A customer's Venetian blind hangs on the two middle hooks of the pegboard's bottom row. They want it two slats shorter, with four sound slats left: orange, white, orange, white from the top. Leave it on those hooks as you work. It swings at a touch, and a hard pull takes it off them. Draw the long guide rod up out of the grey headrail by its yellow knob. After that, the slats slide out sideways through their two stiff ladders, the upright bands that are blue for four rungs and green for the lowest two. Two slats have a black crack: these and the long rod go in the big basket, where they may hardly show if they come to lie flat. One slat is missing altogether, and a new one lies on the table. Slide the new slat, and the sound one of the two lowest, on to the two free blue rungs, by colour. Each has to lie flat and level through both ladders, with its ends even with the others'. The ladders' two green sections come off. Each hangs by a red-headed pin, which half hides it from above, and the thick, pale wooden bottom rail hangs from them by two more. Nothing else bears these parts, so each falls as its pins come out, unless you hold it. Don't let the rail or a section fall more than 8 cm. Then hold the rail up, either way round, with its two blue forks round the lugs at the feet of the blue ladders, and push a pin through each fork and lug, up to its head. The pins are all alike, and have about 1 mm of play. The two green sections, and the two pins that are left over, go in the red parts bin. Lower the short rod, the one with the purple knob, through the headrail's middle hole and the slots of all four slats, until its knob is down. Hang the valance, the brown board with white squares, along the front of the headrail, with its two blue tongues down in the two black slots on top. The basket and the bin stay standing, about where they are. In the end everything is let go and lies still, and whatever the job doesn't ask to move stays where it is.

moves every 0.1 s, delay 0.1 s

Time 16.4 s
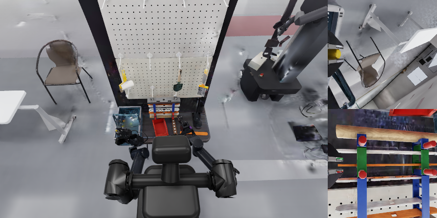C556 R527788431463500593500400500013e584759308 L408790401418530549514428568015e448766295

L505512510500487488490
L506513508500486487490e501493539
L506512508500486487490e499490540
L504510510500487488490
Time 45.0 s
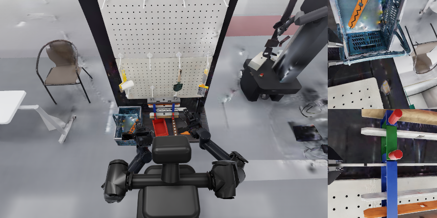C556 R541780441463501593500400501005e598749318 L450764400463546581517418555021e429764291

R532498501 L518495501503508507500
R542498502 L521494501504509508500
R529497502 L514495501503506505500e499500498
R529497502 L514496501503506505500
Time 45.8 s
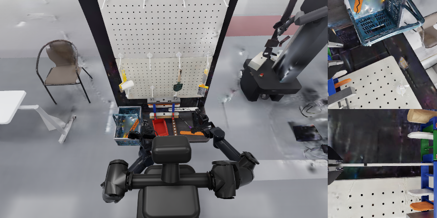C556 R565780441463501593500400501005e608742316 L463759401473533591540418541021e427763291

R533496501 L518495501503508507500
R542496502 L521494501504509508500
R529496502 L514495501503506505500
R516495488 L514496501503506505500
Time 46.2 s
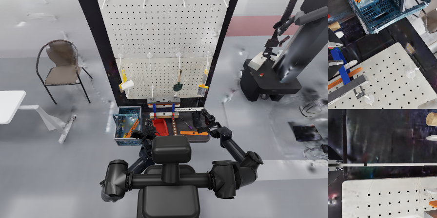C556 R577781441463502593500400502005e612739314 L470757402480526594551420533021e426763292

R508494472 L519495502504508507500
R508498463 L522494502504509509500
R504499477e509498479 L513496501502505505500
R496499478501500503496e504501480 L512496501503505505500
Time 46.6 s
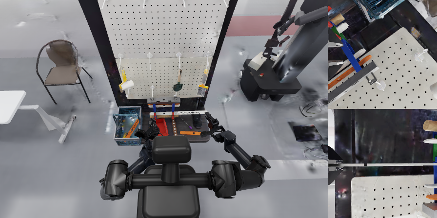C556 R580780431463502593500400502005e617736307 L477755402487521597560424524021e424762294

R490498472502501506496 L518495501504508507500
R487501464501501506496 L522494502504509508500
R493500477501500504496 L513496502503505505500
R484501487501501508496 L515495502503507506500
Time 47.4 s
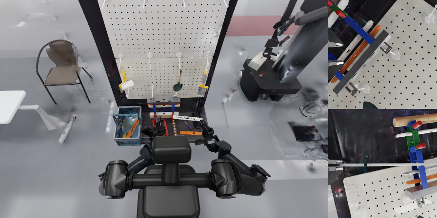C556 R567781417467491594524403499005e614742297 L492750403506510599576435501021e422761300

R474503497501501513496 L516494502504507507500e500499506
R477503498501501512496 L510496502502504504500e502500503
R473502498502503515496 L509497501502503503500
R474500498501502513496 L507497500502503502500
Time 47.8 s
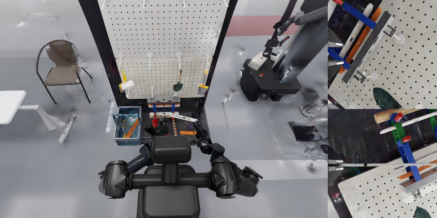C556 R555783415472484595544410498005e606749297 L498748404514506599581442492021e421760302

R475502498501502513496 L504499500
R473502498502503515496
R475502498501501512496
R477501499501501512496
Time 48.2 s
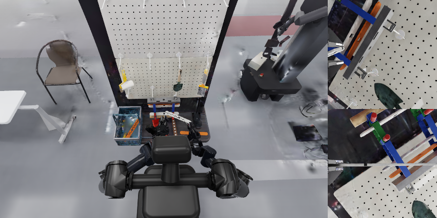C556 R544786413477480595559419497005e596756297 L498748404515505599581442491021e421760302

R476501500502503514496
R474501499502502513496
R481501500501502510496
R486500500501502508496
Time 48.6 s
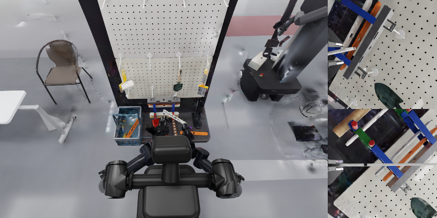C556 R535787412484476596572430495005e588759297 L499748404515505599581442491021e421760303

R486499499501501508496
R490499500501501506496
R492499501501501505496
R494498501501501504496
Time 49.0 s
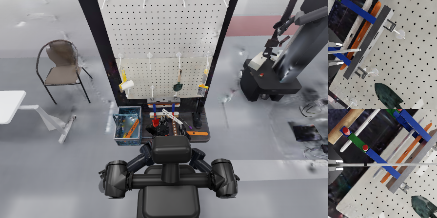C556 R530788411486475596578437494005e583761298 L499748404515505599581443491021e421760303

R495498501501501503496
R495498501502501504496
R494499501501501504496
R494499501501502504496
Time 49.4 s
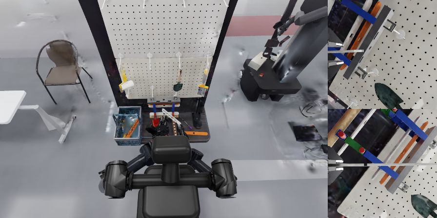C556 R527788411488474596581441494005e580762299 L499748404515505599581443491021e421760303

R497498501
R500498502
R503497502e504499504
R502497502
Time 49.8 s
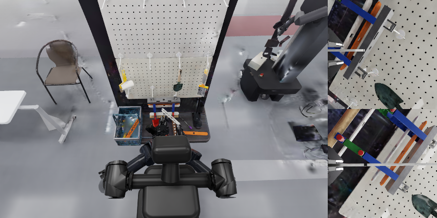C556 R526788411490473596582443493005e578762299 L499748404515505599581443491021e421760303

R502497502
R502497502
R502498501
R501498500
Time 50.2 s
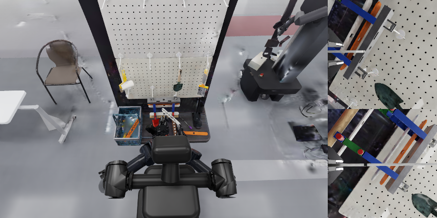C556 R526788411490473596582443492005e578762300 L499748404515505599581443491021e421760303

hold
hold
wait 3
L501501509
L502502517
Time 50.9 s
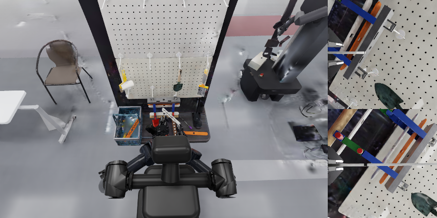C556 R526788411490472596582443492005e579762300 L499749405515506599581443491021e422760303

L501500514
L501499512
L502500512
L502499512
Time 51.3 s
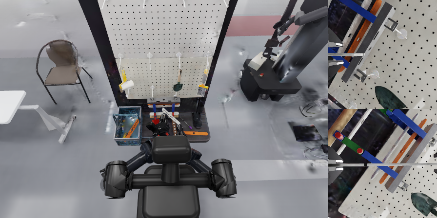C556 R526788411490472596582443492005e579762300 L499750410515506599582443491021e423760306

Re505498505 L502499510
Re506498505 L501499506
R498499501 L501499506
L501499507
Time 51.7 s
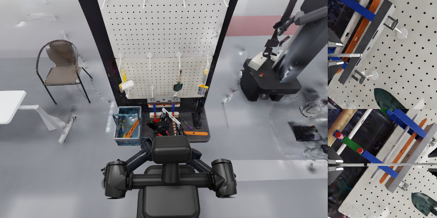C556 R526787411490472596582443492005e580761301 L500750413515506599582443491021e425760308

L501499508
L501499508
L501499505500500500478
L500498502500500500478
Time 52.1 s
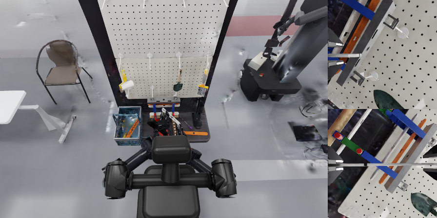C556 R526787411490472596582443492005e580761302 L500750416515506599582443491013e426760309

L500498501500500500488
hold
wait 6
R501501500500500500516
R501501500500500500516
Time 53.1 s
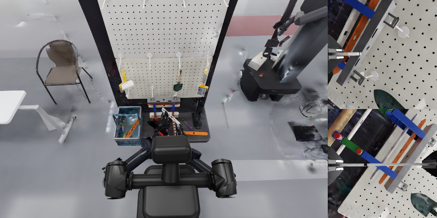C556 R526787411490472596582443492006e580761302 L500750416516506599582443491004e426760310

R500501500500500500513
R498499500 L502500499
R498499500 L502500499
hold
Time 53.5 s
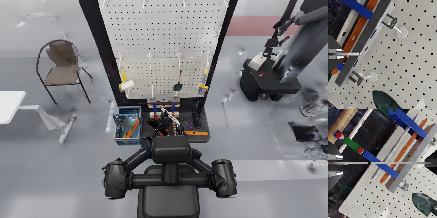C556 R526788411490472596582443492019e581761301 L500750416515506599582443491004e426760310

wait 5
R502505485499499498500
R505509471499499496500
R505510475499500497500
R507508488499499492500 L489490500500500502496
R511505496499498486500 L478480500500500504496
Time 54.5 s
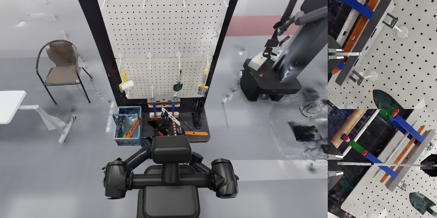C556 R528790404487473595578438493019e584761297 L500749416516507598582444491004e424759310

R512505497499499488500 L477480501501499504496
R508503499499499490500 L475482500501499504496
R507503501499499489500 L471483499500499504496
R511503502499499487500 L465479500501498505496
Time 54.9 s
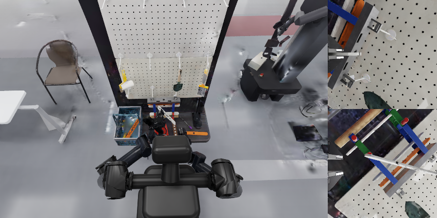C556 R532791405481477595566425495019e589759296 L490741415515508599585448492004e416756310

R507502501500499492500 L477486500500499504496
R507502501500499492500 L475493498500498502496
R507503502499498489500 L468496496500497501496
R510502504499498488500 L460499495499496502496
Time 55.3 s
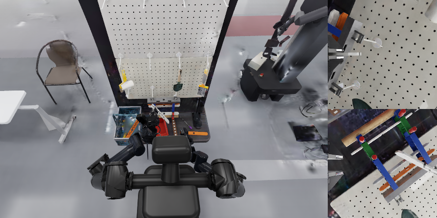C556 R535792405476481595555416497019e593757296 L479737414512508599587451494004e407751308

R507500503500499492500 L473500496499498502496e485493485
R506500503500499492496 L473502496499497501496e487494484
R507501503499499489500 L468504494499496500496
R510501504499499488500 L462505493499496501496
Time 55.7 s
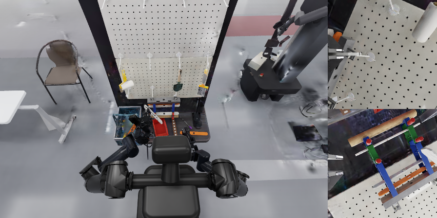C556 R538793407472485595542409498016e597755297 L467737412507509599588452498004e399747303

R506500502500499492500 L474505495499497501496
R506501503500499492500 L474504495499497501496
R506502504500498489500 L468504494499497501496
R509501506500498488500 L461504493499496502496
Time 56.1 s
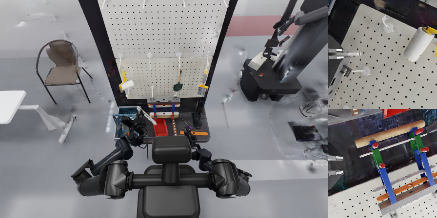C556 R540794408468489594529404499016e600753298 L455738410503510599588453502004e393741297

R506501504500499492500 L474505495499497501496
R504501505500499492500 L475504495499497501496e489488486
R503502507499499489500 L468504494499496501496
R506501510499499487500 L461505493499496501496
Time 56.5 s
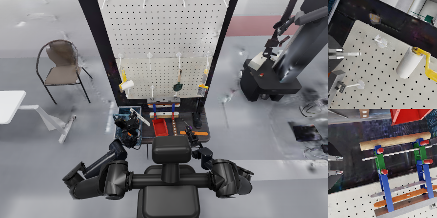C556 R542795411466494594516401500016e602752300 L443738408498510599588453507004e386734292

R503499506500499492500 L475505494
R499499509500499494500 L475507494498497502496
R494501513500499494500 L468508494499495501496
R494500517500500493500 L463509494499494501496
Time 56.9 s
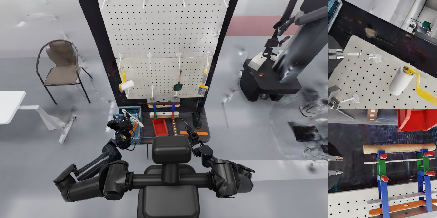C556 R542795415463498593505400500016e603751303 L432740406493511599588454511004e381727288

R496501511500500495500 L475509495498496500496
R492500512 L478514495499494499496
R486501515 L474520495500490497496e510519486
R483499517 L471525494500488496496e514525484
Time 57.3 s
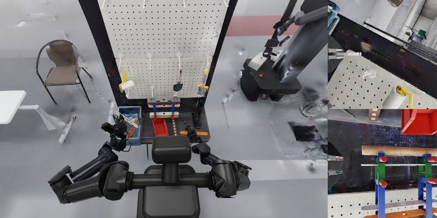C556 R538795420463500593500400500016e599752307 L421744404484512598586452520004e381726284

R482499520 L476530495500485495496
R480500523 L481535496501483494496
R484499517 L491526498501489494496
R489500513 L494525499501489494496
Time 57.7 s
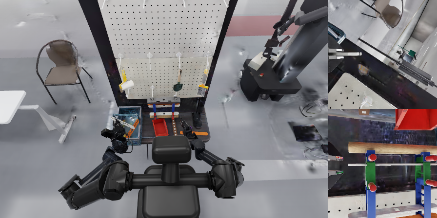C556 R530794428463499593501400500016e592754313 L414756402467513593577447535004e391739280

R489501513 L492530499502485493496
R491500509 L496527499501489494496
R497500504 L497526500501489494496
L493529499502485494496
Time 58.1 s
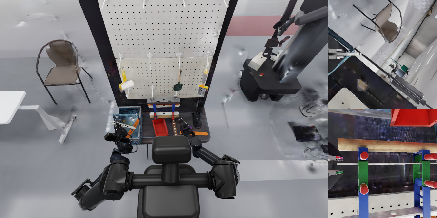C556 R528795431464500593500400500016e588754316 L411765401452513587566441545004e402750280

L498526499500489494496
L498524500500488493496
L495526500501485492496
L499530502500483489496
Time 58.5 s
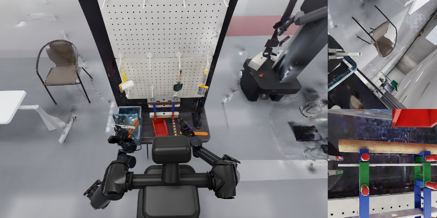C556 R528795431464500593500400500016e588754316 L409777401438517576550434556004e416759284

L500527503500483488496e546518518
L501521504500484488496e540513521
L501521504499484487496
L502517506500485487496
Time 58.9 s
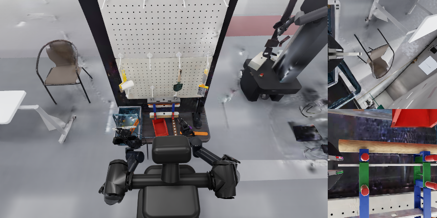C556 R528795431463500593500400500016e588754316 L409787401426530560525429566004e431764291

L503516506499485487496
L503516505499485487496e515498533
L503515506499485487496e511496536
L503511509499486488496
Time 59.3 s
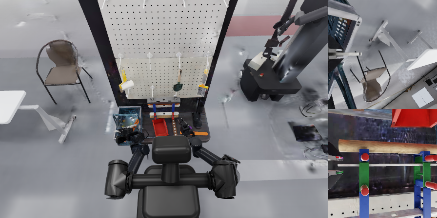C556 R528795431463500593500400500016e588754316 L410794402422545543496428569004e441765303

L504512508499485487496
L504514506499485486496
L504515506499486486496e510490532
L504516506500487485496e504489530
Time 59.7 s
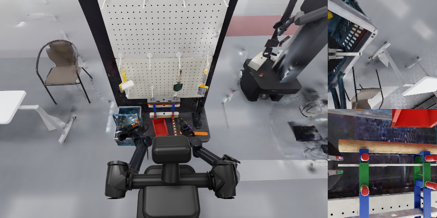C556 R528795431463500593500400500016e588754316 L412801404425562525467433567004e447762314

L502514508500489486496
L503516506501490484496
L503518505502491482496
L502520504502492482496e491494511
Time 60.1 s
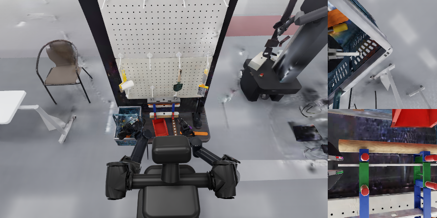C556 R528795431463500593500400500016e588754316 L414808406439577517444443560004e448758323

L501521503503493482496e486496508
L497516504503495485496
L498515503503496486496
L498512502502497489496
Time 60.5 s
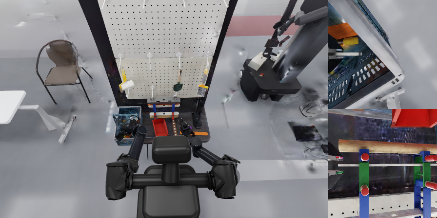C556 R528795431463500593500400500016e588754316 L415816408458589516427456553004e445757325

L498511500501497491496e487499501
L499510499501497492496e485499501
L495506501502498495496
L498506502502498495496
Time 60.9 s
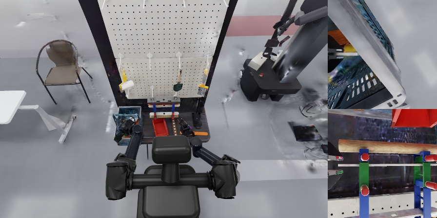C556 R528795431463500593500400500016e588754316 L415820408469593517421464550004e442757325

L499506500501498495496
L500507499500498495496e489499500
L500508499501498494496e488498500
L495503501
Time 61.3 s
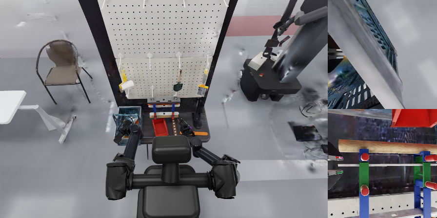C556 R528795431463500593500400500016e588754316 L416823408476595518417470547004e440757325

L496501500500500499518
L498502498499500500518
L498501498500500500515
hold
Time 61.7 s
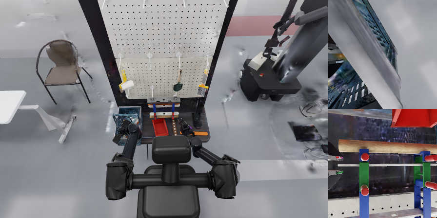C556 R528795431463500593500400500016e588754316 L415823409477596518417471547020e439757325

L499501499
L499501499
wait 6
R495500510 L502486500502502501500
R491500521 L505471501505505502500
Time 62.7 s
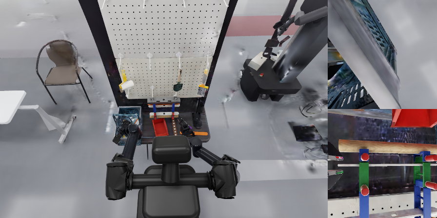C556 R527796432463500593500400500016e587754318 L415821408477595519417470547021e438757324

R491497519 L505474501505504502500
R495498514 L505475499504504503500
R496501511 L506469499505506503500
R495500512 L507464501507507503500
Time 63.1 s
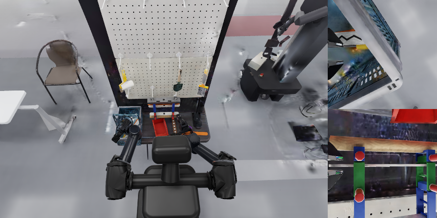C556 R524795439463500593500400500016e583754322 L418809409475593528422464550021e433758320

R497499508 L504478499504504502500
R499499503500500500484 L505478499504504502500
R499500500500500500484 L507470500506506502500
R499500500500500500492 L508463501507507503500
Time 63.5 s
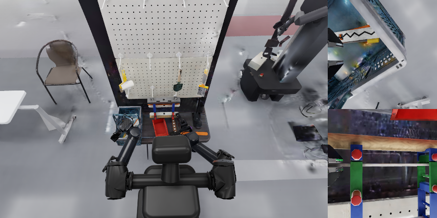C556 R524795441463500593500400500005e581753324 L420797409475589537426457553021e429758317

L505477499504504502500
L510479497506506503500
L515473495509508504500
L516474494509509503500
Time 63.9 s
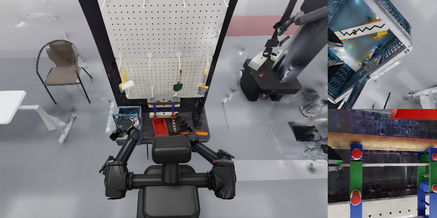C556 R524795441463500593500400500005e581753324 L423786409474584548433449554021e425759312

L520479492510510504500e503508475
L525480489512512505500e505510468
L520492489507507501500
L519495488506507502500
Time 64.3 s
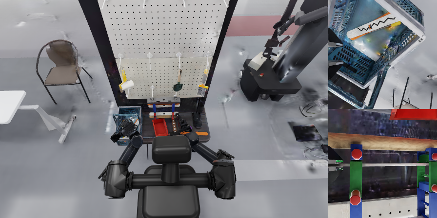C556 R523795441463500593500400500005e581753324 L431778406477575562444438554021e425761304

L521492490509508503500
L521496489507508502500
L516498489506507502500
L514496491506506503500
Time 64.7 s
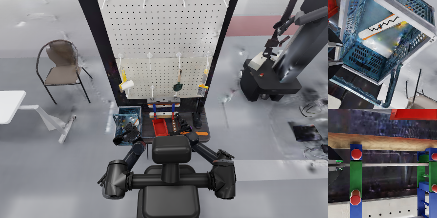C556 R524795441463500593500400500005e581753324 L438774403480566573452429551021e424762296

L513498492504505502500
L511498494503504501500
L508498495503504501500
L506499496502503501500
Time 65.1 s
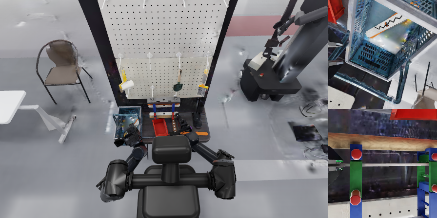C556 R524795441463500593500400500005e581753324 L442773401483561578457425550021e423762291

L505500496502502501500
L507499497502502501500
L508499496502503501500
L506498497502503501500
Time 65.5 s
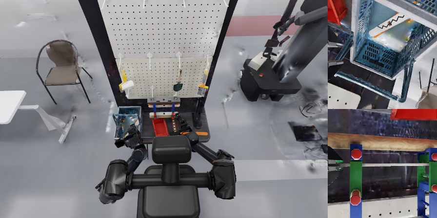C556 R524795441463500593500400500004e581753324 L444772400485558580460422548021e422762289

L503500498
hold
hold
hold
R512499500
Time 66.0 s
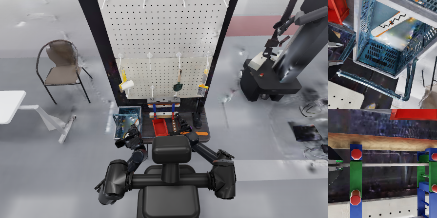C556 R524795441463500593500400500004e583753324 L445772399486557581461422548021e422762288

R523497500
R534497500
R537499500
R539500500
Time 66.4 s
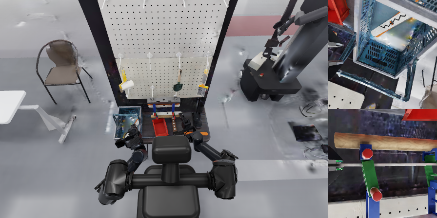C556 R534794441463500593500400500005e587752323 L445772399486557581461422549021e422762288

R525499500
R525499500
R530498499
R541499501
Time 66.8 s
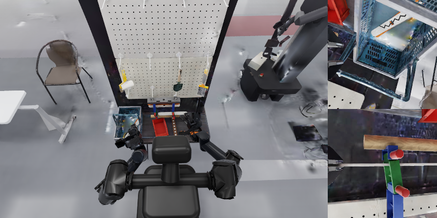C556 R546794441463500593500400500005e593749322 L445772399486557581461422549021e422762288

R527499501
R525499501
R531498501
R541497502
